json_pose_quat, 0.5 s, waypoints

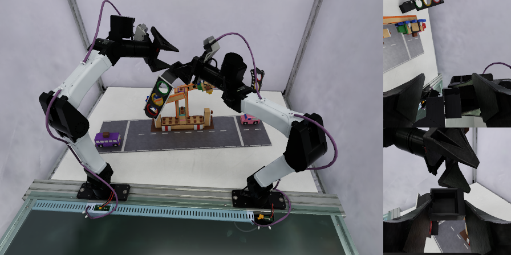R 266 6 420, 45 86 25, 89 -42 -15, 48. L 331 46 429, 58 -76 -30, -12 -44 89, 74. Camera -459 -83 819, 72 5 -69, 6 -100 -1
{"right": {"position": [0.266, 0.006, 0.420], "rotation": [0.460, -0.548, -0.278, -0.641], "gripper": 0.048}, "left": {"position": [0.331, 0.046, 0.429], "rotation": [0.519, 0.797, 0.115, 0.287], "gripper": 0.074}}

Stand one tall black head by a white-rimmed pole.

{"right": {"position": [0.272, -0.028, 0.396], "rotation": [0.465, -0.645, -0.216, -0.567], "gripper": 0.004}, "left": {"position": [0.304, 0.060, 0.425], "rotation": [0.493, 0.797, 0.065, 0.343], "gripper": 0.088}}
